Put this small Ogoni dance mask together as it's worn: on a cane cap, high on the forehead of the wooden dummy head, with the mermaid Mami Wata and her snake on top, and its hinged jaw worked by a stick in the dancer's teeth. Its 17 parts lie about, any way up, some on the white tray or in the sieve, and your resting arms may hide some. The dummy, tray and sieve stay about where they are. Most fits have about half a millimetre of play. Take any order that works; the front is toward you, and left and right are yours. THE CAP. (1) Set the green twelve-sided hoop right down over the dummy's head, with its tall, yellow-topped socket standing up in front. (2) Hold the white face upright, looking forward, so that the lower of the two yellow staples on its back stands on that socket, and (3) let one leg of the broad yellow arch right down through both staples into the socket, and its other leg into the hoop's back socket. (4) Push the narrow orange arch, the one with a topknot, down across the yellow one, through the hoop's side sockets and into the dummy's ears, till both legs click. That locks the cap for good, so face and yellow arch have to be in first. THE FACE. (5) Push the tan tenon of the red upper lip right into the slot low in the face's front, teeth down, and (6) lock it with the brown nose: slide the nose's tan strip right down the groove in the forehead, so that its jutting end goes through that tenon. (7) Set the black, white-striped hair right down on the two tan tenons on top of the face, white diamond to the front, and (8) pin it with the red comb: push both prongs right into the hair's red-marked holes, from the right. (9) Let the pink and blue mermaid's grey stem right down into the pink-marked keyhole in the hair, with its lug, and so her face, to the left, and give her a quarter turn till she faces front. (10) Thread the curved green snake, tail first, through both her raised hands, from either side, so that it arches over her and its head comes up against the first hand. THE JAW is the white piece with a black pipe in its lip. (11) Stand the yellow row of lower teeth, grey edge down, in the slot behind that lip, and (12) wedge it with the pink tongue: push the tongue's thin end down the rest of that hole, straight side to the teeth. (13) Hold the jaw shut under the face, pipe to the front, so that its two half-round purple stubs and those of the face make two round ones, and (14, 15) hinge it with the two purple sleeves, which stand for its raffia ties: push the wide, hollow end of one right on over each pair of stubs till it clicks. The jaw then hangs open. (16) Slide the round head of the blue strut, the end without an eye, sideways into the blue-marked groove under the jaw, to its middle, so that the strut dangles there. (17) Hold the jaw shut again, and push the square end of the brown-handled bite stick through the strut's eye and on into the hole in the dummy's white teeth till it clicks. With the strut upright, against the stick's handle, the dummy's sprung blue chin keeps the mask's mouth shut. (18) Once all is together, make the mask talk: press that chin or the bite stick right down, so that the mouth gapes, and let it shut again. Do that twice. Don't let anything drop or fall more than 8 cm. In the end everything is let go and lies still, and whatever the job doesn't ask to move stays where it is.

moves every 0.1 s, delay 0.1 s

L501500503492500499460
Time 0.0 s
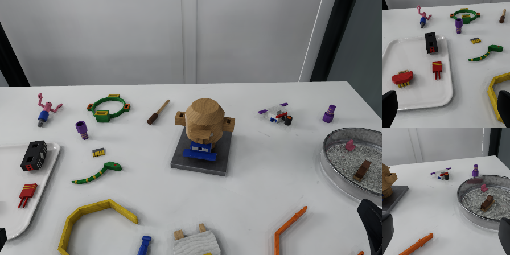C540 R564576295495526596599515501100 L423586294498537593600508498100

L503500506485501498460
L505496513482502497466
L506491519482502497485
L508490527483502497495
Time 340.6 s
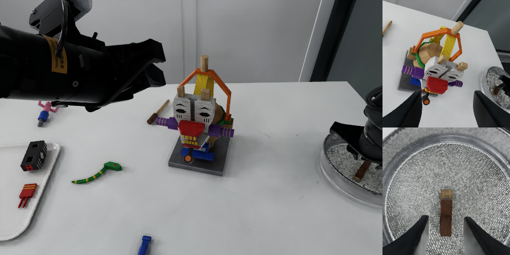C540 R590605345534587535570502429031 L486547328548549573585452477051

R506513507
R506511506
R506509506
R505508506
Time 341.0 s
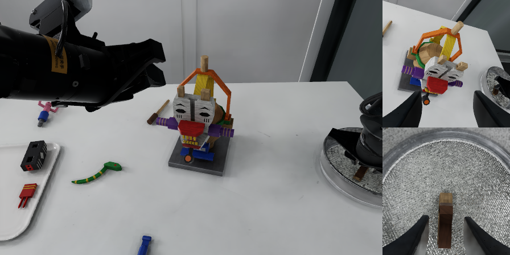C540 R591609347534587535571501429031 L486547328548549573585452477051

R505507506
R504506505
R504505505
R504505504
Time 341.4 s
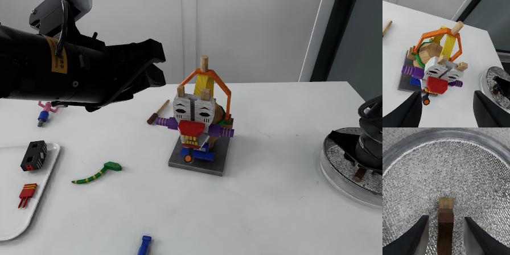C540 R592612348534587535571501429031 L486547328548549573585452477051

R503503504
R502501503
R501500502
R501500502
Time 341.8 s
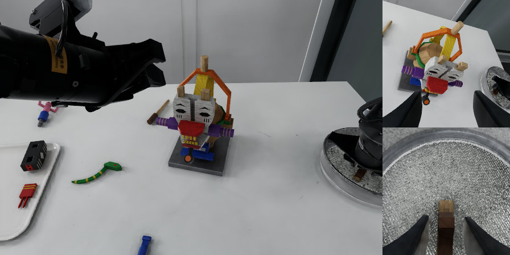C540 R593613348534587535571501429031 L486547328548549573585452477051

hold
hold
hold
hold
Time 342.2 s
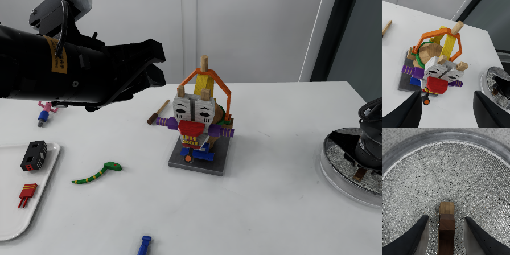C540 R593613349533587536571502430031 L486547328548549573585452477051

R500500500500500500479
R500500500500500499479
R500500500500500499490
hold
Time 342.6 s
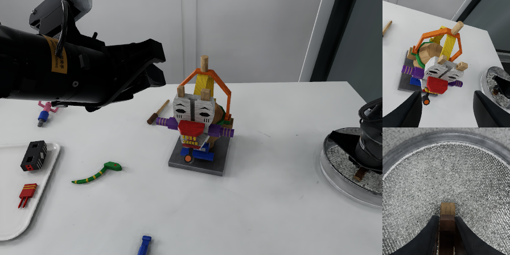C540 R593613349534587537571502429013 L486547328548549573585452477051

hold
hold
R499500499499500500488
R500500499500500500488
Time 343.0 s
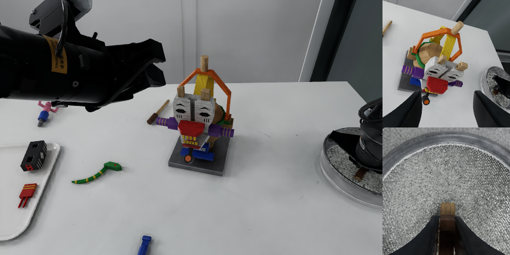C540 R593613349534587537571502429013 L486547328548549573585452477051

R500500499500500500489
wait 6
R500491499
R500482499
R497468500502498499490
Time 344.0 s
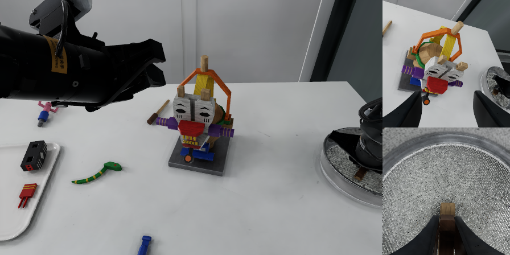C540 R593612349534587536571502430013 L486547328548549573585452477051

R494458501506497499490
R482460500507493498490
R470467498506490498490
R466477494503488498490
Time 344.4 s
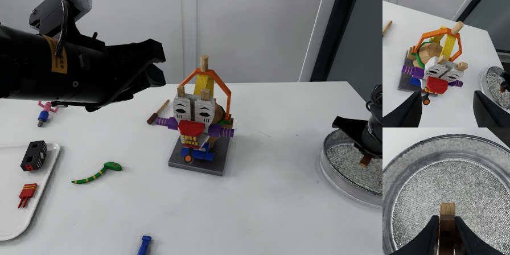C540 R588599349532584544576505435013 L486547328548549573585452477051

R463486491501487498490
R461492490500486498490
R461496489500487499490
R461498489499486499490
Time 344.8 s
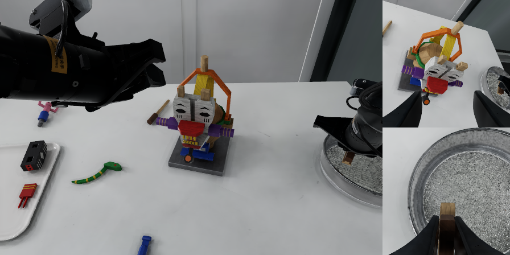C540 R577596346527583549584505446013 L486547328548549573585452477051

R461500488499486499490
R462501488499486499490
R461504487499486499490
R460506488500485500490
